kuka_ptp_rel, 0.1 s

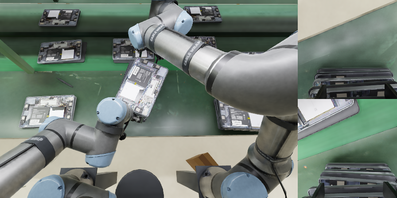R joints -58 -120 -82 -72 105 51, 589 -12 128, -21 17 -96, -35 -93 -9, 88. L joints -107 -78 -147 -29 93 -176, 304 84 87, 27 -3 -96, 35 93 7, 88. Camera 78 -2 771, 41 -2 -91, -1 -100 1

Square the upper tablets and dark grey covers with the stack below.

R: PTP_REL {A1 -0.01, A2 -0.05, A3 0.17, A4 -0.33, A5 -0.10, A6 0.03}
L: PTP_REL {A1 -0.01, A2 0.15, A3 -0.04, A4 -0.08, A5 0.00, A6 -0.01}
